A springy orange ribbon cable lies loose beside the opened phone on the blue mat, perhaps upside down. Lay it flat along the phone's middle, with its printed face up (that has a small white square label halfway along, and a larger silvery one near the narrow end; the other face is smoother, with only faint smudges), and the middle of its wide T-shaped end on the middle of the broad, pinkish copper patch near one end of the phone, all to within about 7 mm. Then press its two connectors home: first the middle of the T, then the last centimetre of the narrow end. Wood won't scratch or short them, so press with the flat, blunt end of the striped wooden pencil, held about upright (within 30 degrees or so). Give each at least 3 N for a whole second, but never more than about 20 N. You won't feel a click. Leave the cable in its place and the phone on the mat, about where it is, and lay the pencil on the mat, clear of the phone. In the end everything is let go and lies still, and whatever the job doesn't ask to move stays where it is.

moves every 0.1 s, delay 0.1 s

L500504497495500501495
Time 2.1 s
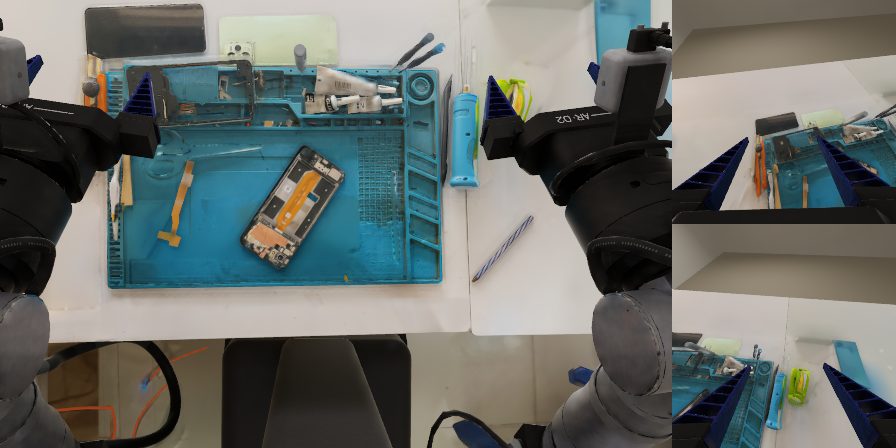C587 R558623292489557582599498515104e567621186 L447626291511557581599500486103e437622184

L501508495491500502495
L502513491484501504485e477491532
L503519485477502505487e471485542
L502522482475503507479
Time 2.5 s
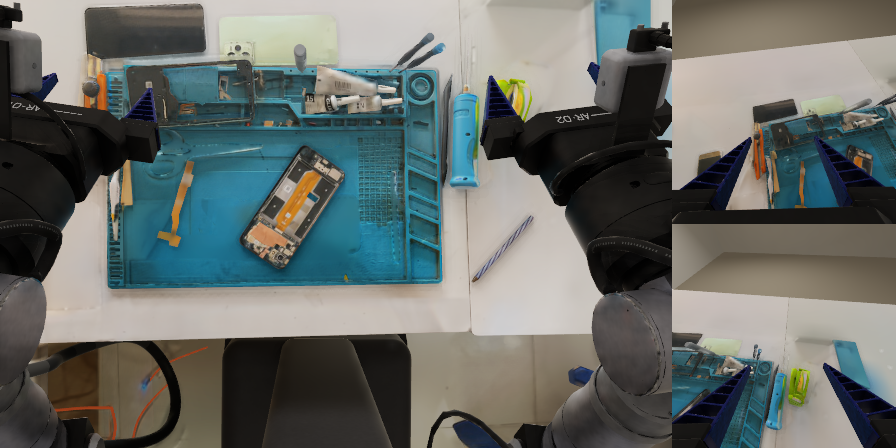C587 R558623292489557582599498515104e567621186 L447633286509575565599501486088e429618194

L504524480474503506485
L504528476474503506475e435453541
L496532473474503509482
L502538469474504507466
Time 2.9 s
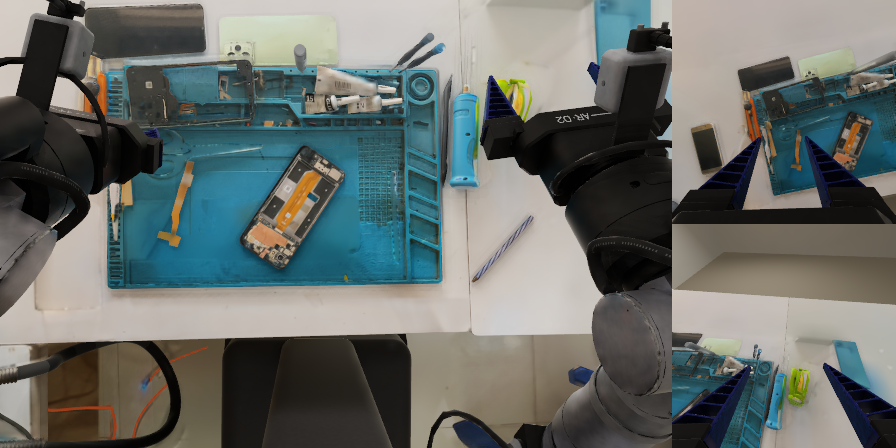C587 R558623292489557582599498515104e567621186 L450644276505595532598501481058e414606209

L503542467475504506474e496481522
L501544471480504505476e500491512
L500544477485505504488
L501534486491504502494
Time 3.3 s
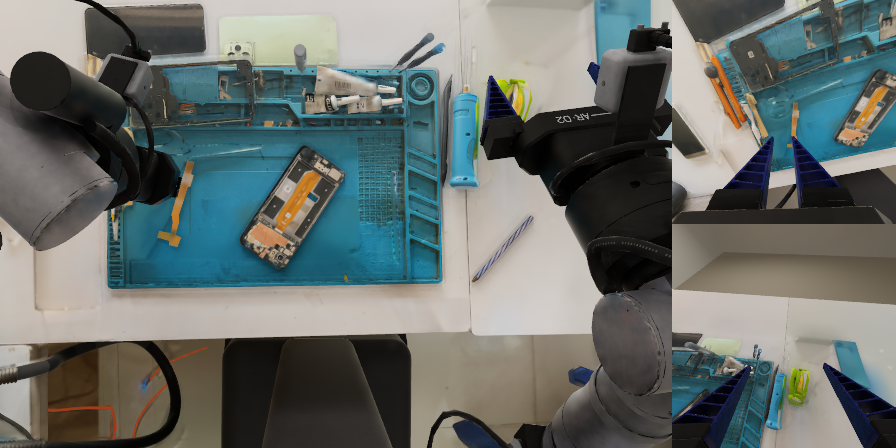C587 R558623292489557582599498515104e567621186 L451661264501600503597500474024e411600216

L502523493496502501500
L500510498e494492504
L500504498e492491504
L497500502
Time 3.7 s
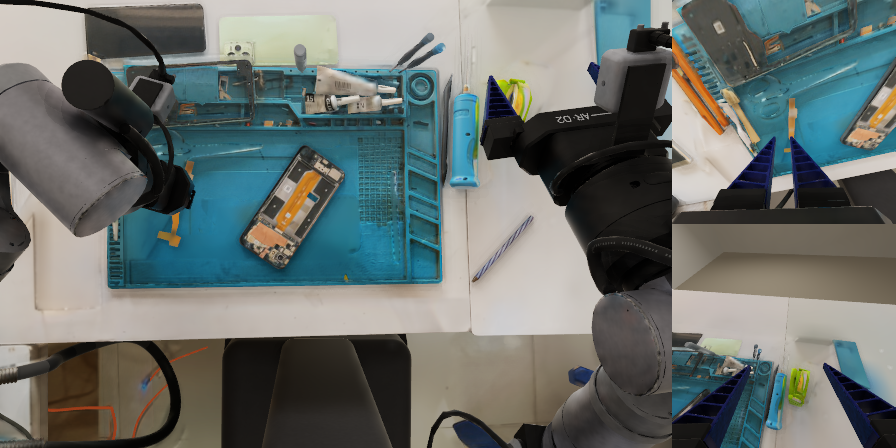C587 R558623292489557582599498515104e567621186 L452667262501600500596499473023e412601216

hold
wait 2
L501502500
L503504500
L504505499
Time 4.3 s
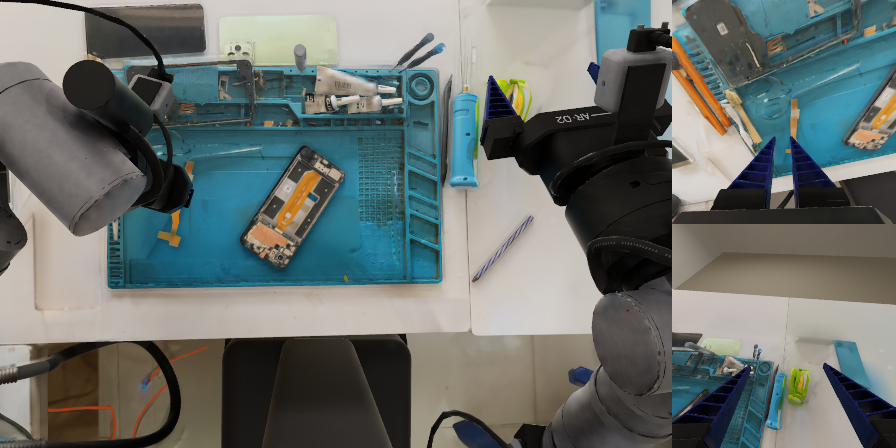C587 R558623292489557582599498515104e567621186 L452667262500600500596500473023e411599217

L504503499e494489507
L504503499e492486509
L501504501
L504505499
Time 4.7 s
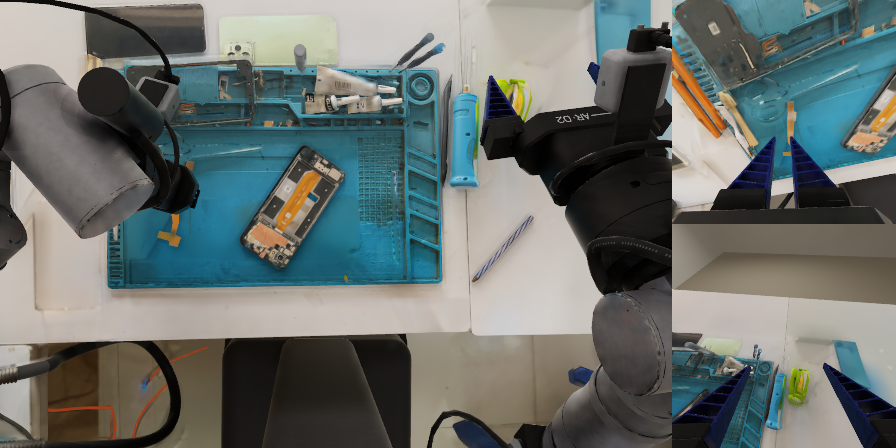C587 R558623292489557582599498515104e567621186 L453669262500600500596500473023e410597219

L504505500
L505505500e499494505
L505505499e498493506
L501503500
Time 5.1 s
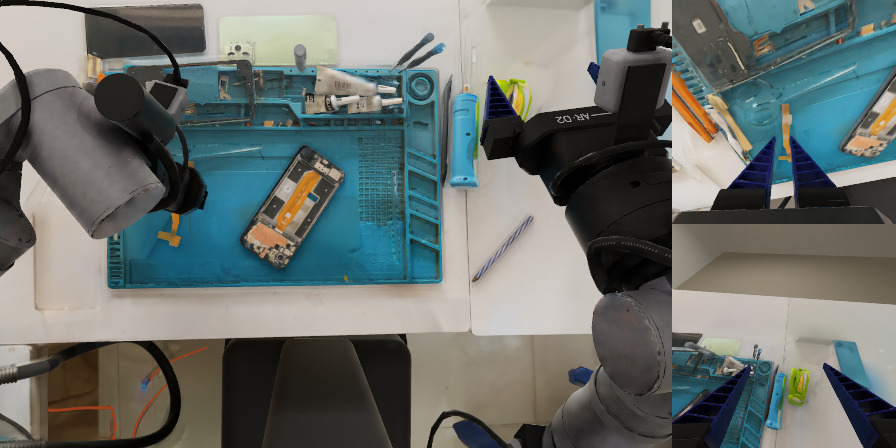C587 R558623292489557582599498515104e567621186 L455671262500600500596500473023e410596220

L502503499
L503504500
L505505500500499500500
L503503500e499495504
